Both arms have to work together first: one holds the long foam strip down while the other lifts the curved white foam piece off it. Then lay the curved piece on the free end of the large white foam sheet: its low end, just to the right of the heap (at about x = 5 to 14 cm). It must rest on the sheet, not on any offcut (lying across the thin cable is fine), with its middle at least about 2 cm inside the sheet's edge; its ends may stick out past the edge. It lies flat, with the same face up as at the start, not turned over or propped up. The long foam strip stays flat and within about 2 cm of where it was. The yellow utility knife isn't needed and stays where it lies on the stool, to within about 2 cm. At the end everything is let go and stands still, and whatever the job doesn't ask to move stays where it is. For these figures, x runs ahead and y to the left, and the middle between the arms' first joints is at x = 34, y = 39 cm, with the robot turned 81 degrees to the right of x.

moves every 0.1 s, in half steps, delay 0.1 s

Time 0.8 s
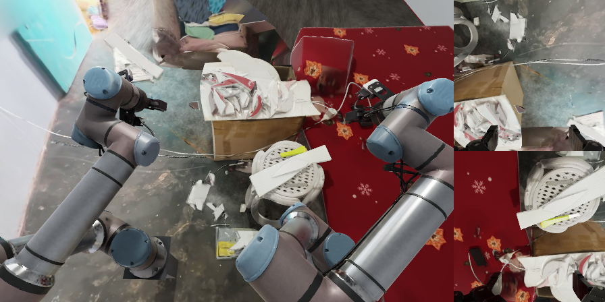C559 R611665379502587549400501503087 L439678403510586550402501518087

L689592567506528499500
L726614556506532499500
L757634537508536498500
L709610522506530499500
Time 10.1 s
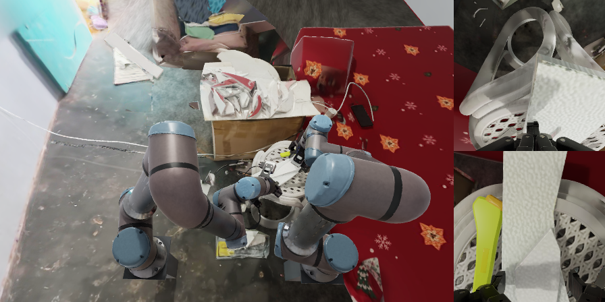C559 R583765388492600496541500409079 L559764364551577539439500579001

L498508501
R500500500500500500460 L497508499
R500500500500500500460 L497508499
R499500498500500500460 L497508499
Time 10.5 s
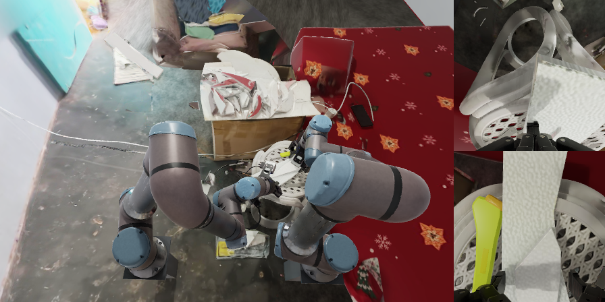C559 R583765388492600496541500409079 L560764364551577539439500579001

L497508499
R500500500500500500460 L497508499
R500500500500500500460 L497508499
R500500500500500500460 L497508499
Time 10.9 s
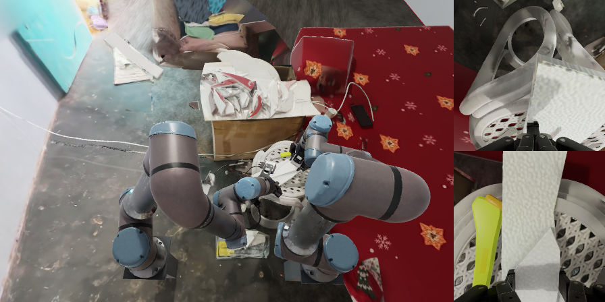C559 R583765388492600496541500409054 L560764364551577539439500579001

R500500500500500500460 L497508499
L497508499
L497508499
L497508499
L497508499
L497508499
L497508499
L497508499
L497508499
L497508499
L497508499
L497508499
L497508499
R500488500 L497508499
R500478500 L497508499
R503460501 L497508499
R507442505 L497508499
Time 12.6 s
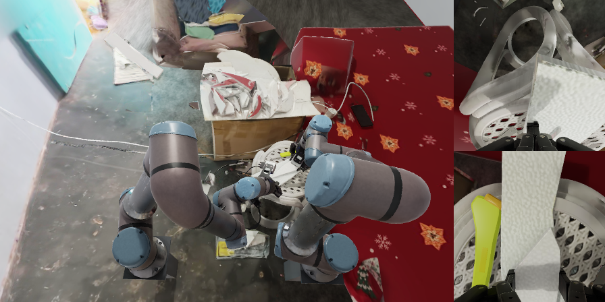C559 R583764387492600496541500409054 L560764364551576539439500579001

R510418506 L497508499
R511398507 L497508499
R507416505 L497508499
R506438503 L497508499
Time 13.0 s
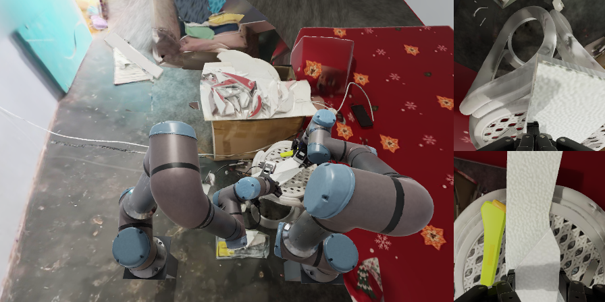C559 R584754388492600496541500409054 L560764364551576539439500579001

R504464502 L497508499
R504480502 L497508499
R504490502 L497508499
R501494502 L497508499
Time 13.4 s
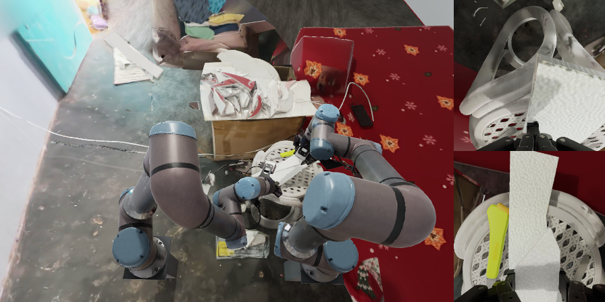C559 R584750388492600496541500409054 L560764364551576539439500579001

R501496502 L497508499
L497508499
L497508499
L497508499
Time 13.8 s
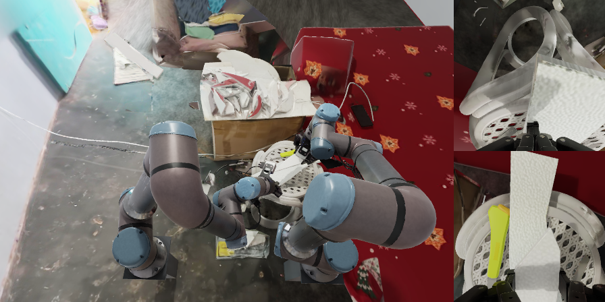C559 R585749388492600497541500409054 L560764364551576539439500579001

L497508499
L497508499
R501500502 L497508499
R503498512500504500490 L497508499
R507496524500512500490 L497508499
R510492541500520500490 L497508499
R515490558500528500490 L497508499
R519486577500538500490 L497508499
R523484593500546500490 L497508499
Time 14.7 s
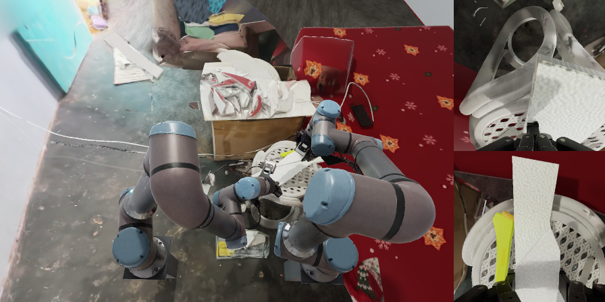C559 R586748394492600498532500405054 L560764364551576539439500579001

R526482610500552500490 L497508499
R530482624500560500490 L497508499
R534484635500566500490 L497508499
R536486646501572502490 L497508499
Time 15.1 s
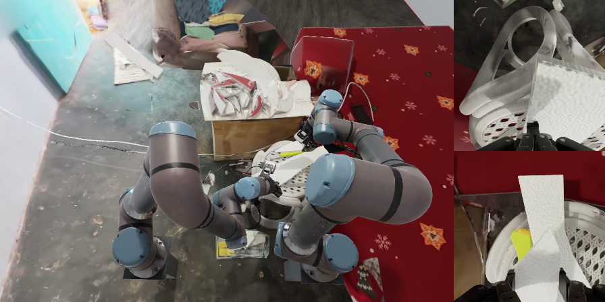C559 R589746407492600500510500401054 L560764364551576539439500579001

R539490655501576502490 L497508499
R541494663501582502490 L497508499
R542498670501586502490 L497508499
R543502671499588503490 L497508499
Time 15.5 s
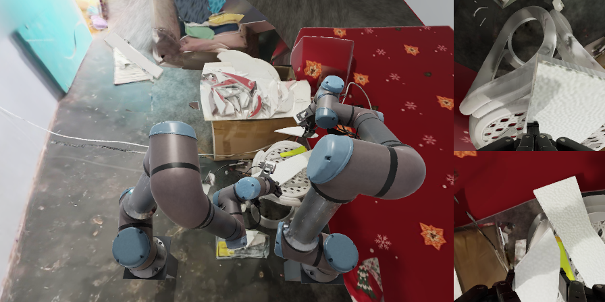C559 R594744426492600503478501403054 L560764364551576539439500579001

R544508673500590504490 L497508499
R543514674500592504490 L497508499
R543520671501592506490 L497508499
R542526670501592506490 L497508499
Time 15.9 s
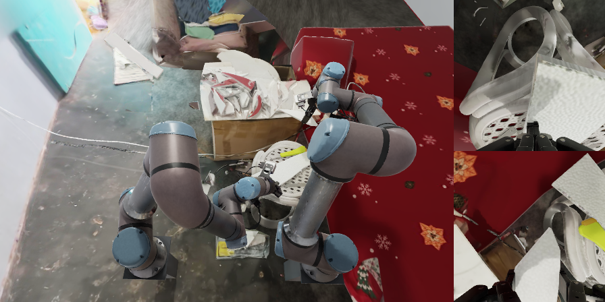C559 R599745448492600506443501418054 L560764364551576539439500579001

R542532665501592506490 L497508499
R541536659501592509490 L497508499
R539542651501590509490 L497508499
R536544643501586509490 L497508499
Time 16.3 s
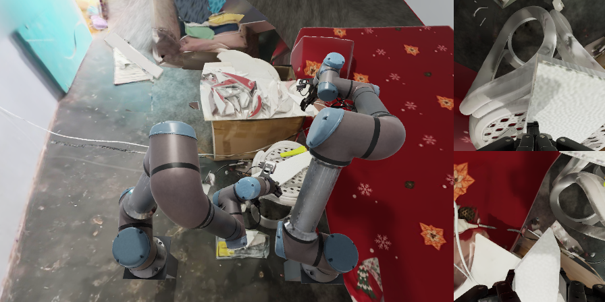C559 R604749468493599510416499445054 L560764364551576539439500579001

R533548633501582509490 L497508499
R530548624501578509490 L497508499
R528548613501574509490 L497508499
R524548602501570509490 L497508499
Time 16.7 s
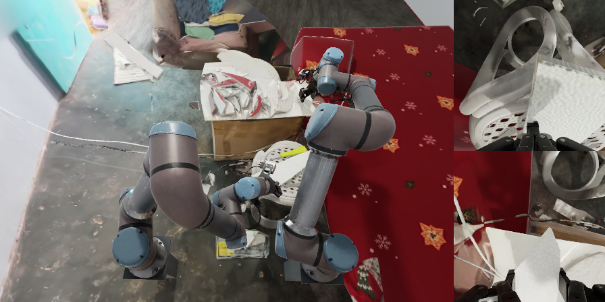C559 R608754484493599513403496477054 L560764364551576539439500579001

R522546591501564509490 L497508499
R520544579501558509490 L497508499
R516540567500550507490 L497508499
R513534555500542507490 L497508499
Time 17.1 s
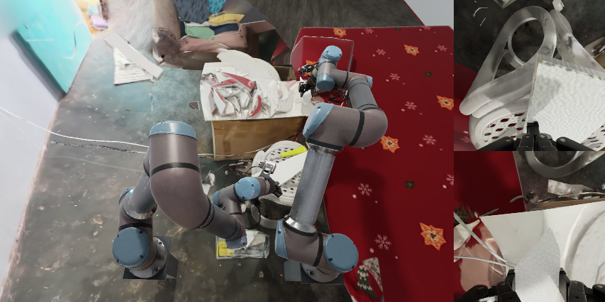C559 R611759495493599515400493503054 L560764364551576539439500579001

R511528542499532505490 L497508499
R507522528500524504490 L497508499
R504516519499514503490 L497508499
R502510511499508503490 L497508499
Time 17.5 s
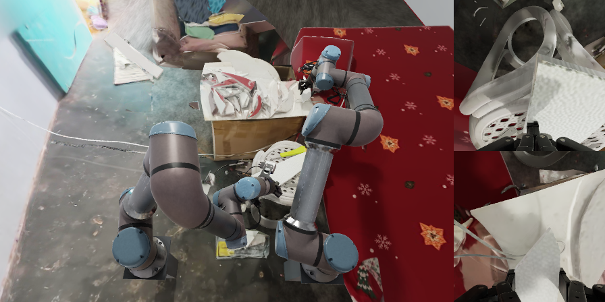C559 R612762500493599516402491516054 L560764364551576539439500579001

R500506504 L497508499
R499504503 L497508499
R500504500 L497508499
L497508499
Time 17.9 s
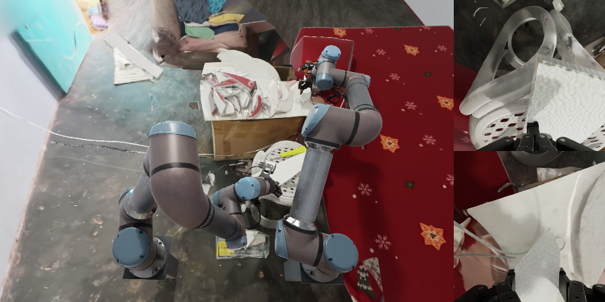C559 R612762501493598516402490518054 L560764364551576539439500579001

L497508499
L497508499
L497508499
L497508499
L497508499
R500504500 L497508499
R500508500 L497508499
R499512498 L497508499
R501516497 L497508499
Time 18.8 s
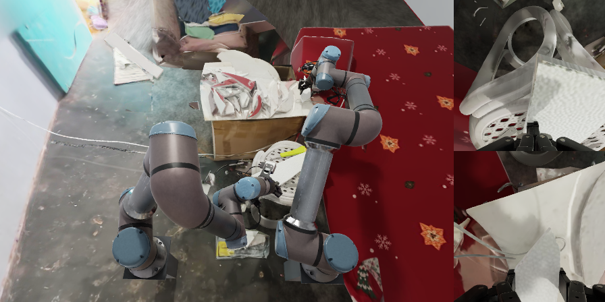C559 R613763501493598516402490518054 L560764364551576539439500579001

R501516497 L497508499
R501516497 L497508499
R502514499 L497508499
R502512499 L497508499
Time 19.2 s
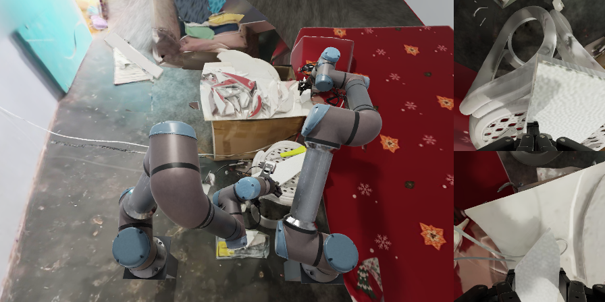C559 R613765501493598516402490518054 L560764364551576539439500579001

R500512500 L497508499
R500510500 L497508499
R500510500 L497508499
R500508500 L497508499
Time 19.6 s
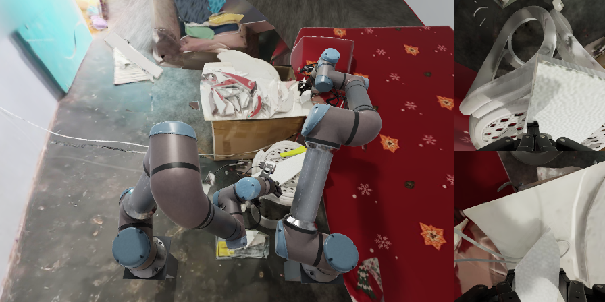C559 R613766501493598516402490518054 L560764364551576539439500579001

R499508498 L497508499
R499508498 L497508499
R499510498 L497508499
R500510500 L497508499
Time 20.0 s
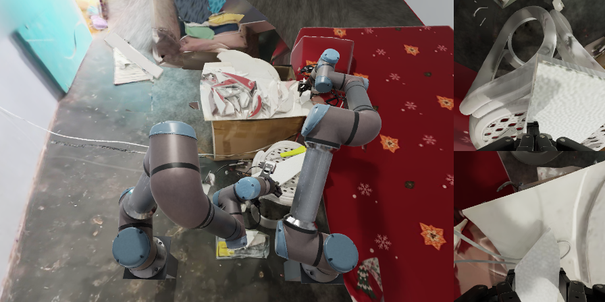C559 R613767500493598516402490518054 L560764364551576539439500579001

R500510500 L497508499
R500508500 L497508499
R500508500 L497508499
R500508500 L497508499
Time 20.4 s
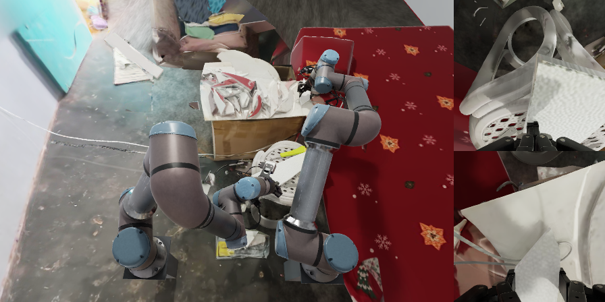C559 R613768500493598516402490518054 L560764364551576539439500579001

R500506500 L497508499
R500506500 L497508499
L497508499
L497508499
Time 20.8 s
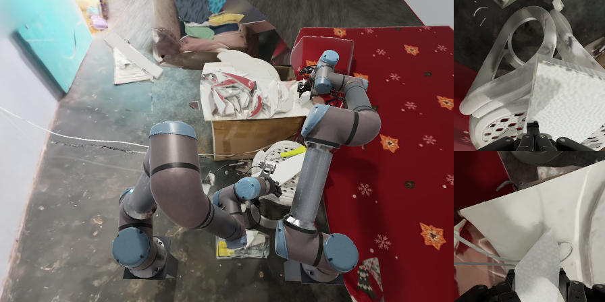C559 R613768501493598516402490518054 L560764364551576539439500579001

L497508499
L497508499
L497508499
L497508499
L497508499
R500498500500500500517 L497508499
R500498500500500500517 L497508499
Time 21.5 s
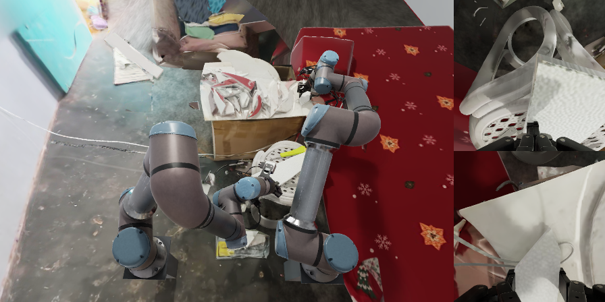C559 R613769500493598516402490518054 L560764364551576539439500579001

R500498500500500500517 L497508499
R500498500500500500517 L497508499
R500498500500500500517 L497508499
L497508499
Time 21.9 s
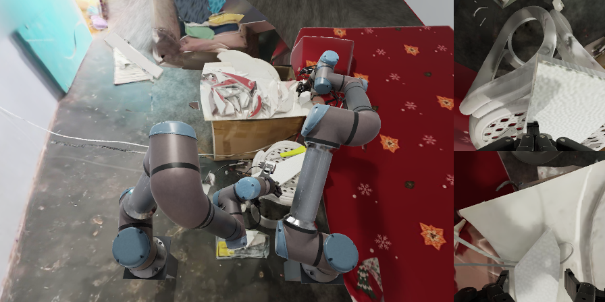C559 R613769500493599516402490518071 L560764364551576539439500579001

R502472496 L496480498
R503448494 L494452497
R504402484502500499517 L486406492501500502540
R506364478502500499516 L482366485500500500540
R504384479502500499516 L483386487500500500540
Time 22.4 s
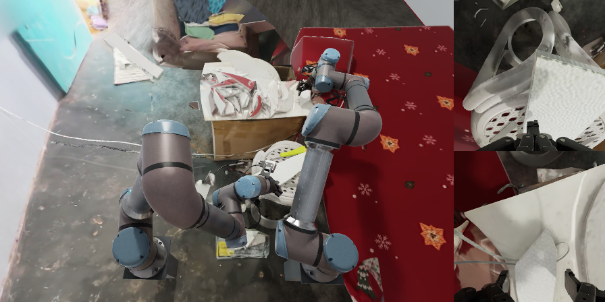C559 R613761499493599516402490518071 L559757364551577539439500579001

R504416484500500500516 L485416490500500500540
R503450489500500500506 L490452494500500500540
R501474495 L494476497500500500540
R502484499 L497488499500500500540
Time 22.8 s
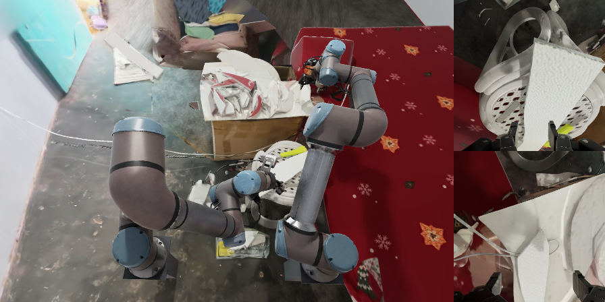C559 R613752497493599515402490518088 L557747363551577539439500579040

R503488501 L500496500500500500540
R501492502 L500498500500500500535
R501496502 L500500500500500500520
L500500500500500500508
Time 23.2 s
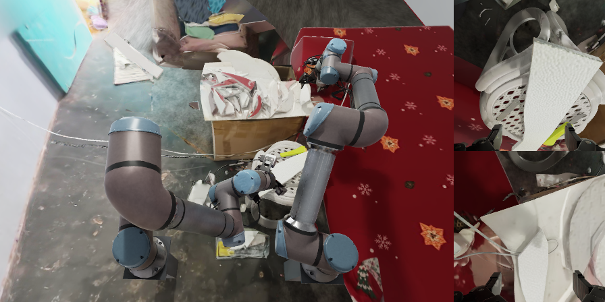C559 R613751497493599516402490518088 L557746362551577539439500580081

L500502500500500500507
hold
hold
hold
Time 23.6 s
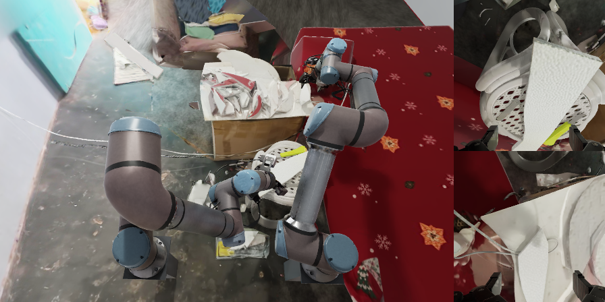C559 R613751497493598516402490518088 L557746362551577539439500580088

hold
hold
hold
hold
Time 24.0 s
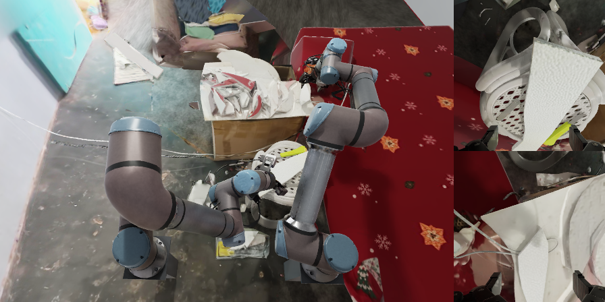C559 R613750497493598516402490518088 L557746362551577539439500580088

hold
hold
hold
hold
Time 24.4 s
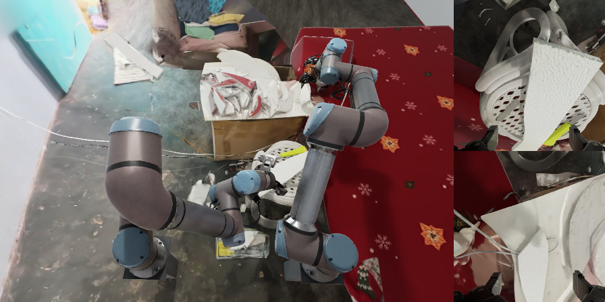C559 R613751497493598516402490518088 L557747362551577539439500580088

hold
hold
hold
hold
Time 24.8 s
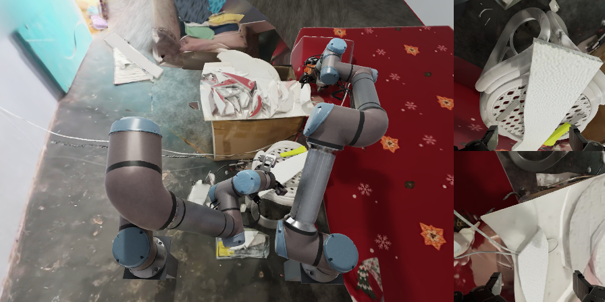C559 R613751497493598516402490518088 L557747362551577539439500579088

done
